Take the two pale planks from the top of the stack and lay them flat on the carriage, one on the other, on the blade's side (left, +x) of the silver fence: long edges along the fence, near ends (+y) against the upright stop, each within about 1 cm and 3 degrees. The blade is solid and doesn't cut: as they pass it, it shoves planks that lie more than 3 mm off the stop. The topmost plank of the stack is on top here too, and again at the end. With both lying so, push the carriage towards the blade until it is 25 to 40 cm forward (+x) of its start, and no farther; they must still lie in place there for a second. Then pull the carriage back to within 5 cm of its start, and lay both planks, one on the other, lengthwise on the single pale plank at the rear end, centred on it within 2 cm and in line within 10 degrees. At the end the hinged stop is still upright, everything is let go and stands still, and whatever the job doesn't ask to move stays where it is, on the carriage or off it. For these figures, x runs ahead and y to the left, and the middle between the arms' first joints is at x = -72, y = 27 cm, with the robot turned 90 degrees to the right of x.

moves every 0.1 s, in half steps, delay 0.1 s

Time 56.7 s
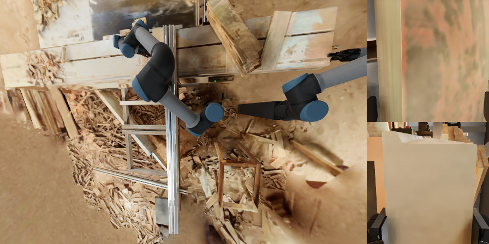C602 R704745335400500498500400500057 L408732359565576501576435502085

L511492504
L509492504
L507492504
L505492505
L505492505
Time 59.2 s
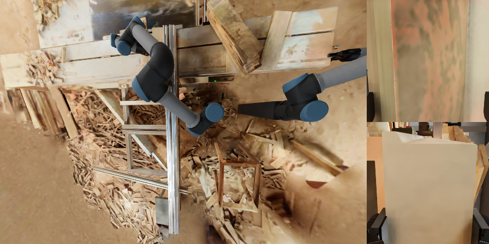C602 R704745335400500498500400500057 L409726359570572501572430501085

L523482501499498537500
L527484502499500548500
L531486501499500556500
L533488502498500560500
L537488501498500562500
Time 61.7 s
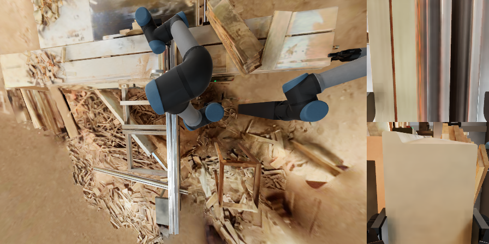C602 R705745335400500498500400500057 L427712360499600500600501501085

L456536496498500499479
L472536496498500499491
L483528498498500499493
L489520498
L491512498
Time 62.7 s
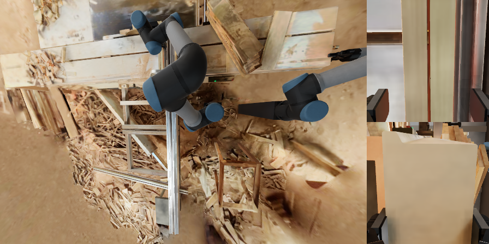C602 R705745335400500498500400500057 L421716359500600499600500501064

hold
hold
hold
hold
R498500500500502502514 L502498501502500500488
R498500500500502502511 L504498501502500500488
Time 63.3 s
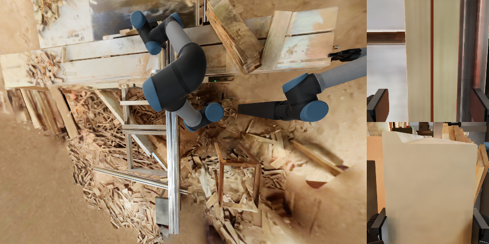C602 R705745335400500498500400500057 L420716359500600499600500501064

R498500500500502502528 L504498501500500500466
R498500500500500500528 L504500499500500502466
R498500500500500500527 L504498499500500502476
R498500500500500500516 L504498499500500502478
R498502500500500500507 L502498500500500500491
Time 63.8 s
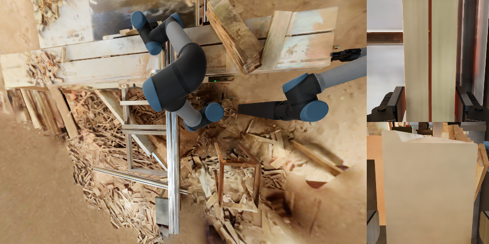C602 R704745335400500499500400500082 L421717359500600500600500501036

hold
hold
hold
hold
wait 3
R518500500 L499498502500500500468
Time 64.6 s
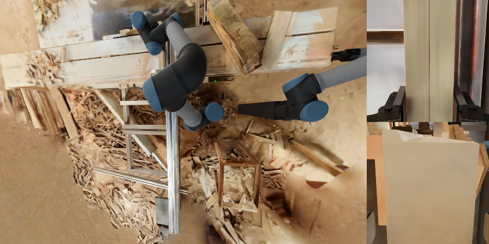C602 R704745336400500499500400500085 L421716359500600499600500501032

R537500500 L499500502500500500468
R569498498 L496484507500500500468
R594498496 L491470512
R612492467498506500500 L489430521
R621488438498510500500 L488394527500502500490
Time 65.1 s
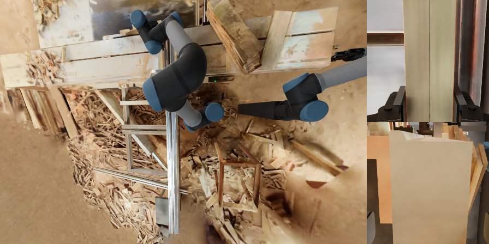C602 R711745335400500498500400500085 L421715360501600499600499501032

R607478386500520500500 L493346532500504502490
R590470343500526500500 L498308535500508502490
R572464310500532502500 L519280537502514500490
R559458291500534500500 L539264536502522500490
R551456282500536500500 L596286531501544498490
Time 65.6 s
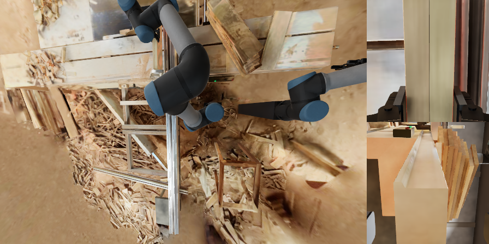C602 R726742318400500508500400500085 L420692365501600499600499498032

R548454277500538500500 L650310524501562496490
R546454275500538500500 L707364517498582492490
R545454274500538498500 L749410509498596490490
R545454272500538498500 L774446503496606491490
R545454272500538498500 L789472497494612491490
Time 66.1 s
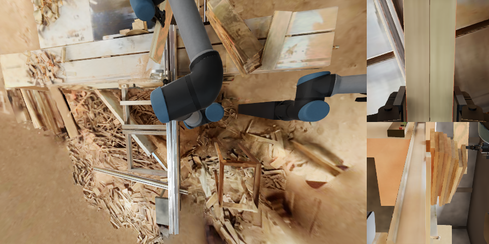C602 R733736285404499527501400500085 L443667369503600499594496465032

R545454272500538498500 L795484494492614492490
R545452272500538500500 L798492493492616492490
R544454278500536500500 L800494493490616492490
R542454285500536500500 L800496491490616494490
R535462319500530498500 L800496491488616495490
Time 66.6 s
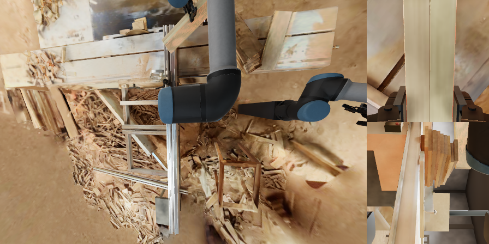C602 R740730252411499546501400500085 L487664370505600492558491419032

R529468351500524498500 L798496491489616496490
R517478399500516500500 L798496491487616499490
R510486438500510500500 L798494491487616499490
R506492466 L798494493488616501490
R504496483 L799496495488616503490
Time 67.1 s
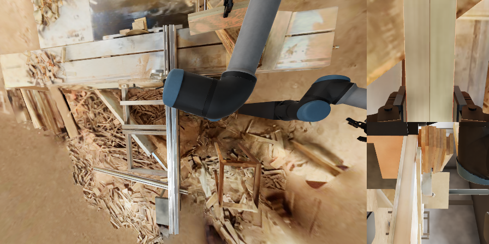C602 R744726232417500555500400500085 L532662369500599484501484401032

R502498491 L799498495489616505490
R501498494 L799498495489616505490
R501498496 L799498495489616507490
L799498497490616509490
L801500497490616511490
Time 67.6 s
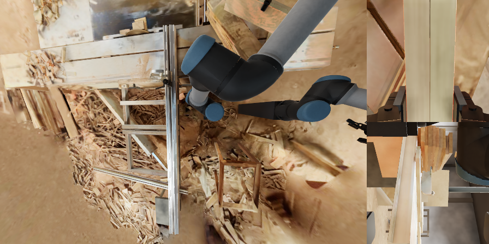C602 R745725230417500556500400500085 L577661369488598482445479419032

L801500497493616512490
L793518495490616519490
L785534490488616526490
L744582481486608546490
L707622474485602565490
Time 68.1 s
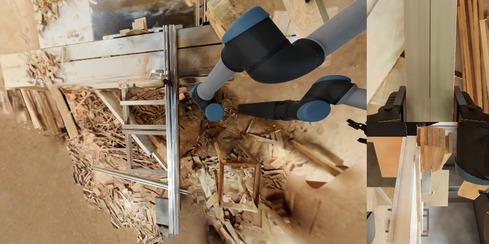C602 R745725230417500556500400500085 L621661369472595490411470465032

L644662466488584581490
L594686463493570592490
L550694461500554595490
L522696462506544593490
L509666469508534578490
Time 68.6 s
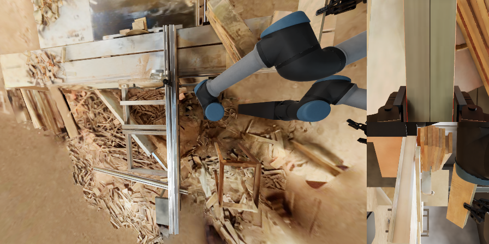C602 R745725230417500556500400500085 L642684364435576504424435504032

L502638475509526564490
L500594484506518544490
L500560490504510528490
L499534494502506516490
L500520498502504508490
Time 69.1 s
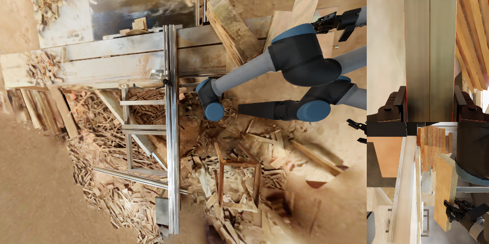C602 R745725230417500556500400500085 L643702361417553515448415510032

L500512498
L500510500
L500508500
L500506500
L500504500
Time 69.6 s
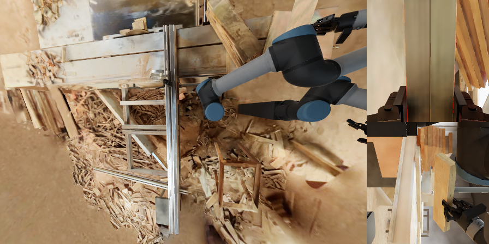C602 R745725230417500556500400500085 L643704361416551517450414510032

hold
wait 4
L494514499500498508490
L488530501502498516490
L476560502505498530490
L466586504508498543490
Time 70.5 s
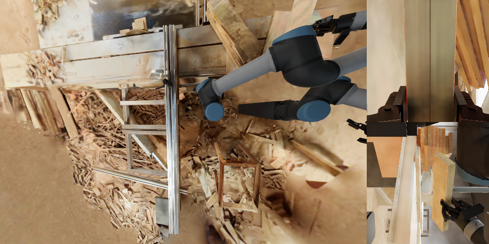C602 R745725230417500556500400500085 L642706360414548517453412509032

L462598505509500547490
L460602505509500547490
L464588504507500537490
L470572503507500529490
L478548503504500518490
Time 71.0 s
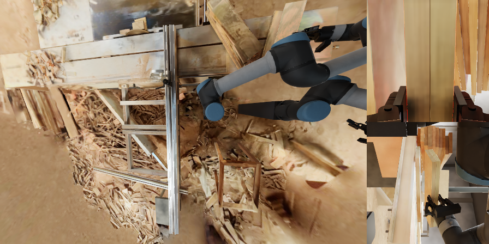C602 R745725230417500556500400500085 L637720361406528518473404505032

L486530503503500512490
L493516504501500506514
L495506503500500502512
L497502503500500502512
L497500503500500500512
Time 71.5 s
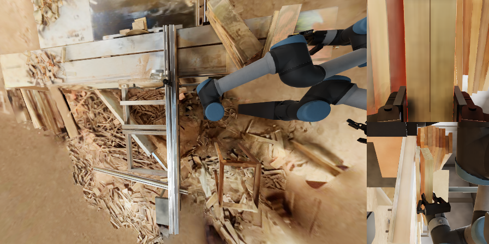C602 R745725230417500556500400500085 L635724361404522518479402504032

L499500502500500500510
hold
hold
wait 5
L499504502496500484500
L497508505494500466500
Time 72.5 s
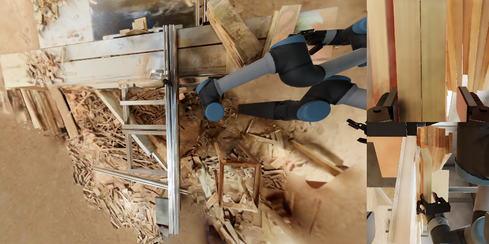C602 R745725230417500556500400500085 L635725361404522518479402504044

L495512505490500449510
L495512503488500433510
L496510501487500427517
L498510500486500425517
L504506499488500431515
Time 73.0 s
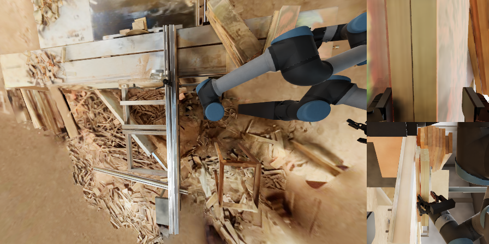C602 R745725230417500556500400500085 L634728362413546516455411509053

L508504498489500437513
L514496497490500447511
L518490496492500457509
L514480497494500466500
L506472499496500474500
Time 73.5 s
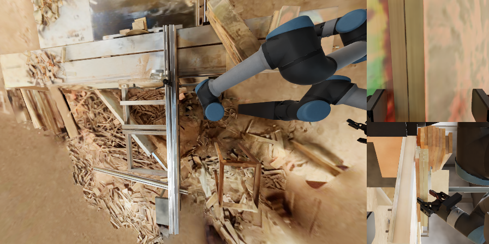C602 R745725230417500556500400500085 L635729362431571513430430514068

L490474502497500480500
L474478504498500484500
L465484506499500488500
L459488508500500492500
L461490507
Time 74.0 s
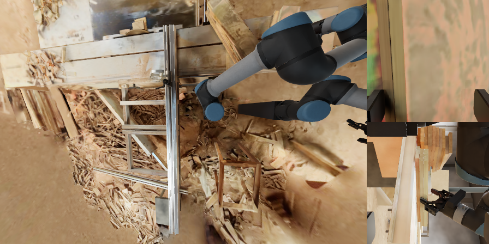C602 R745725230417500556500400500085 L633727362438578512424437515070

L463492507
L470492505
L476492504
L484492504
L490494502
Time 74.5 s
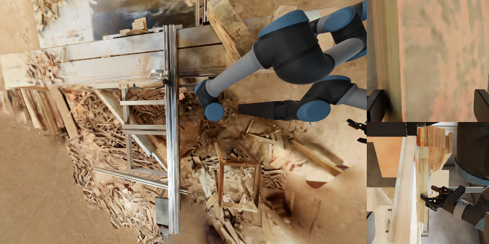C602 R745725230417500556500400500085 L628726363439579512423438515070

L496494501
L498494500
L498494500
L498494500
L498494500
L500494500
L500496500
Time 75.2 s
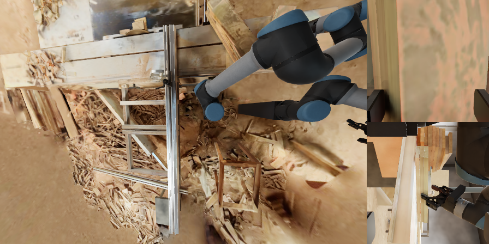C602 R745725230417500556500400500085 L627726363439579512423438515070

hold
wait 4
L518494498
L535486494
L547440491498500492500
L553400488496500482500
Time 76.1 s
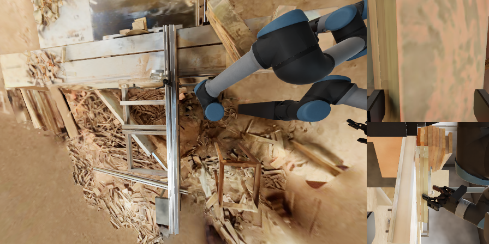C602 R745725230417500556500400500085 L628724363440579512422439514070

L551364488494500475510
L549334488492502467510
L538346489492502467515
L531366493493502471515
L519406495495500479507
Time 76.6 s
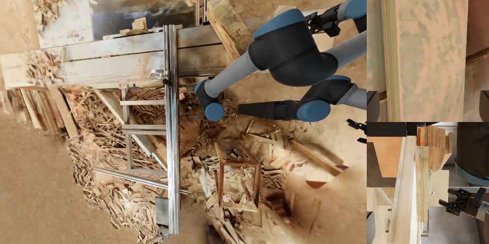C602 R745725230417500556500400500085 L635705362450586509415449516079

L512440497497500486505
L508466498498500492500
L504482499
L502490500
L502494500
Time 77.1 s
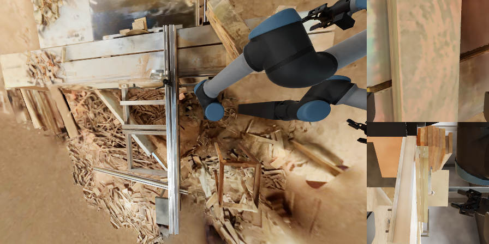C602 R745725230417500556500400500085 L637697361456590508412456517085

hold
hold
hold
hold
hold
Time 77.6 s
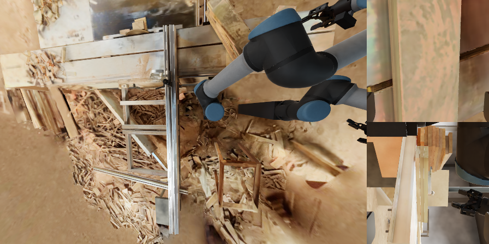C602 R745725230417500556500400500085 L637696361457590508412456517085

hold
hold
hold
hold
hold
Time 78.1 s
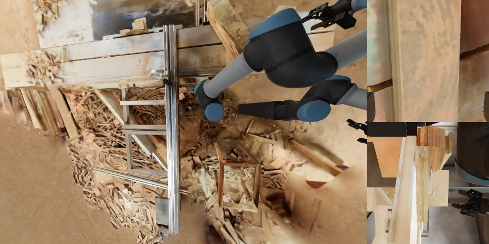C602 R745725230417500556500400500085 L637696361457590508412456517085

hold
hold
hold
hold
hold
